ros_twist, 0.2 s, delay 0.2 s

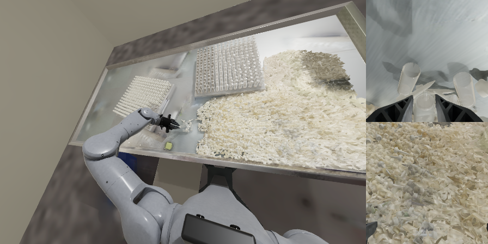R 250 -492 206, 69 42 -59, 51 -86 -1, 82. L 395 278 52, -5 -65 -76, 97 14 -18, 17. Camera 182 -4 725, 32 34 -88, 12 -94 -32

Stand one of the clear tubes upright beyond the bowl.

right_twist: {linear: {x: 0.000, y: 0.000, z: 0.000}, angular: {x: 0.00, y: 0.00, z: 0.00}}
right_gripper: {position: 0.082}
left_twist: {linear: {x: 0.000, y: 0.003, z: -0.010}, angular: {x: 0.00, y: 0.00, z: 0.00}}
left_gripper: {position: 0.006}
